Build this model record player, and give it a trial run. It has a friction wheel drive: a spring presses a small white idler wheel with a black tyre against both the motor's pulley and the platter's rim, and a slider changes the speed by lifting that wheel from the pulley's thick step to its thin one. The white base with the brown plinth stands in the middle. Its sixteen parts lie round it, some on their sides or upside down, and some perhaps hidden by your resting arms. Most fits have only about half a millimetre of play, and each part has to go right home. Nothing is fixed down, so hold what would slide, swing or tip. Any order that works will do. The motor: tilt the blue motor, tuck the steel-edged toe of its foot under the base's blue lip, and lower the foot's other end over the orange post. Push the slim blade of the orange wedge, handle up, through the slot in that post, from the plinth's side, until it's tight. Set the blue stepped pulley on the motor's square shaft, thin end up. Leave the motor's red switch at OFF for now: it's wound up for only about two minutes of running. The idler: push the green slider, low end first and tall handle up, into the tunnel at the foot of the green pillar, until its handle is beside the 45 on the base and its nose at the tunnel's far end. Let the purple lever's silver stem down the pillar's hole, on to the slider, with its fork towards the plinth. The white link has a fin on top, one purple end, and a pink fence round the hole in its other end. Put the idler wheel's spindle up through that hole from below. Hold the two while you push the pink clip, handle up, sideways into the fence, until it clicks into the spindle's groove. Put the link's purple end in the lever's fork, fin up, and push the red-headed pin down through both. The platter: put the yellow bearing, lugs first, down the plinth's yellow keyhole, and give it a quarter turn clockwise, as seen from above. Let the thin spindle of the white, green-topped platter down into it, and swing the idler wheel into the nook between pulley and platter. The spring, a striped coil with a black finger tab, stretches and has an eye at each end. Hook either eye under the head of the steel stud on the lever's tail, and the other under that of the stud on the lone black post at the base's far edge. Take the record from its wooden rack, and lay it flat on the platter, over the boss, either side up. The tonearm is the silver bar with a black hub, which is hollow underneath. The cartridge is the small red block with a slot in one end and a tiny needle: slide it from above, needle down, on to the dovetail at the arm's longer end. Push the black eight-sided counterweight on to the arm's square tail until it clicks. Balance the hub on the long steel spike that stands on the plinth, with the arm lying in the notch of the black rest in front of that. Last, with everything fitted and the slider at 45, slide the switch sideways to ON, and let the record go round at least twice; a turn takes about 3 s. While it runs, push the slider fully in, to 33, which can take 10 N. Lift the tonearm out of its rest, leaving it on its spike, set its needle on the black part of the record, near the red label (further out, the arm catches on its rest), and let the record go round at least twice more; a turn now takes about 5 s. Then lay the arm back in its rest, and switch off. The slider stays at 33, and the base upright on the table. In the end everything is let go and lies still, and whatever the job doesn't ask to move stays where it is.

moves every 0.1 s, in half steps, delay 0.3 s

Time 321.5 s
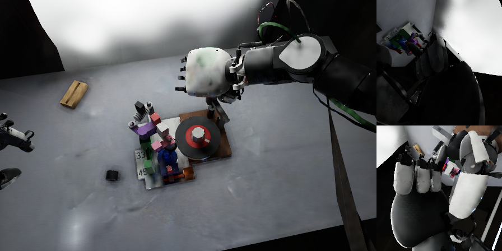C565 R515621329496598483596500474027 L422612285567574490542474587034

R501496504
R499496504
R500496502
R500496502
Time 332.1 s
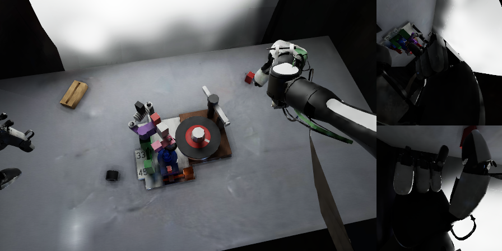C565 R557647360450576541437500422031 L422612285567574490542474587034

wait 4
R483504516500496500500
R469508528500494498500
R457508530500494500500
R461508518500494502500
R470514510
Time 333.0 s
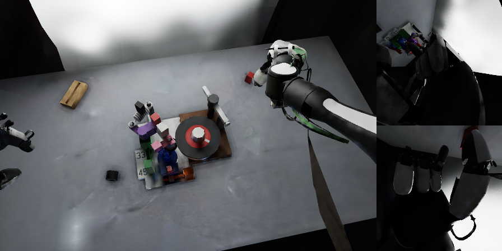C565 R557648362451577541437501422031 L422612285567574490542474587034

R483520507
R489522506
R491520505500498500500
R494518501
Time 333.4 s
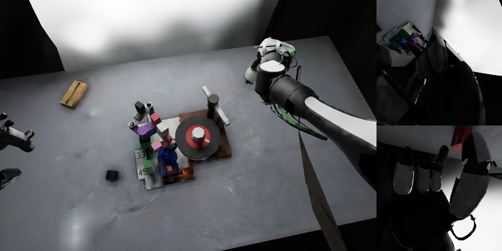C565 R551650365450577539440502420031 L422612285567574490542474587034

R492516499
R494516499
R496518499
R498514500
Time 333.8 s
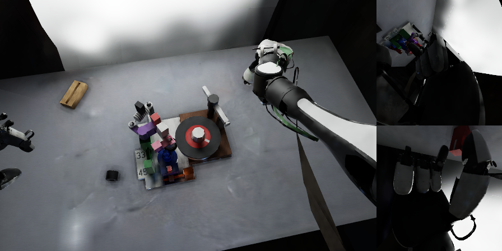C565 R551653366450577540440502420031 L422612285567574490542474587034

R498508500
R496504499
R496500499500498500466
R498500500500498500466
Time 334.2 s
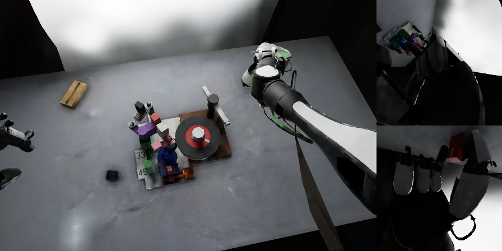C565 R551655366449577539440502420031 L422612285567574490542474587034

R500500500500500500482
R498500500500500500486
R500500500500500500486
R500500500500500500486
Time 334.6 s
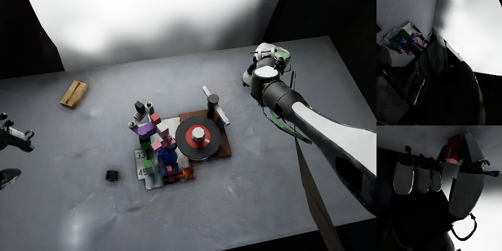C565 R551656366449577539440502420018 L422612285567574490542474587034

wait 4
R500480500 L528500512501494496500
R502458502 L555500525503488492500
R502454502 L568494529506488489500
R505448507500506512490 L577496526502492490500
R508450503499510520490 L577498528499494494500
R512452502501512522490 L578496530501494492500
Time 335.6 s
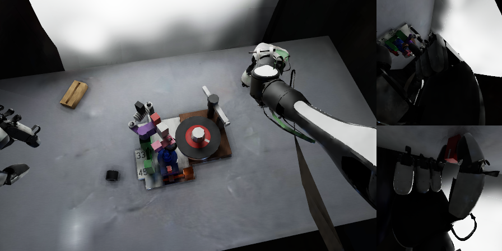C565 R549654365449578537442501419018 L426613288568573495537473589034

R510456502500512524490 L580496530501498496500
R506462499498512526490 L585500529496502499500
R506464499496512524490 L582496531
R504466499496514524490 L582494531497504504500
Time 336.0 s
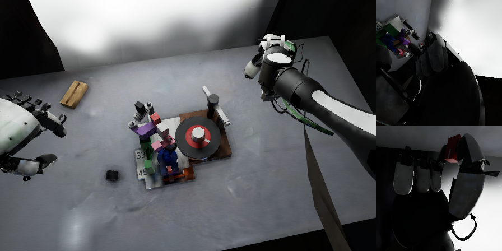C565 R549646365443572539438495421018 L436613293569572498532472591034

R502466498498514526490 L582498531495506509500
R502470498496512524490 L582496531495506509500
R503472496496512524490 L584494531494508511500
R503470496496514526490 L586496531493510517500
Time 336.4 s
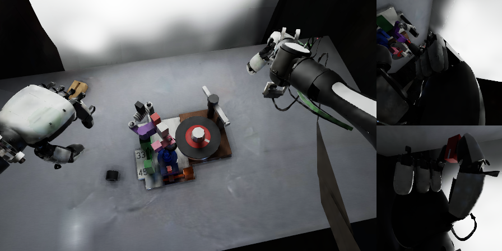C565 R550640365436564542434482427018 L449613298567574497532475591034

R501474494494514523490 L580496530495510517500
R503474494494514525490 L582494531495510519500
R501472492494516529490 L582496531494510525500
R501476494494512523490 L569496525495508519500
